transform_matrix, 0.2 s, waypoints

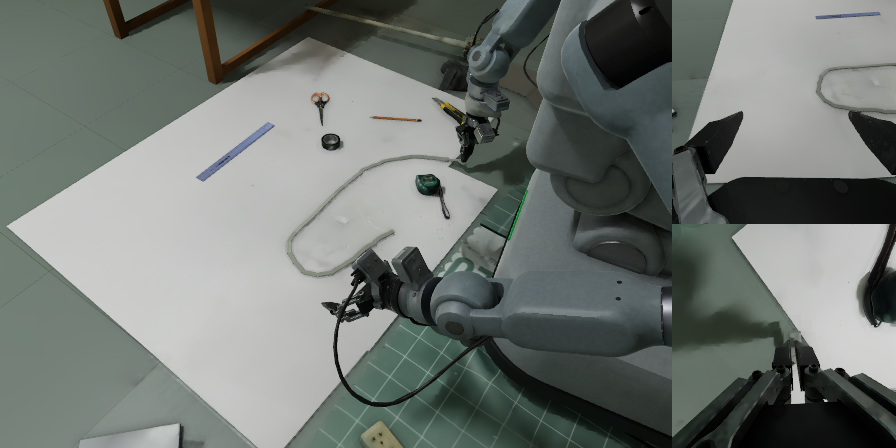R 226 -329 38, 0 14 -99, 68 73 10, 6. L 299 342 228, 77 -20 -60, -25 -97 0, 101. Camera 56 864 1064, 29 -59 -75, -90 -44 0
right matrix: -0.733 0.681 -0.002 0.226 0.674 0.725 0.141 -0.329 0.097 0.102 -0.990 0.038; gripper: 0.006
left matrix: 0.580 -0.253 0.774 0.299 -0.156 -0.967 -0.200 0.342 0.799 -0.004 -0.601 0.228; gripper: 0.101

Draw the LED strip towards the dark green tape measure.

right matrix: -0.617 0.787 -0.002 0.215 0.778 0.610 0.149 -0.305 0.118 0.090 -0.989 0.036; gripper: 0.000
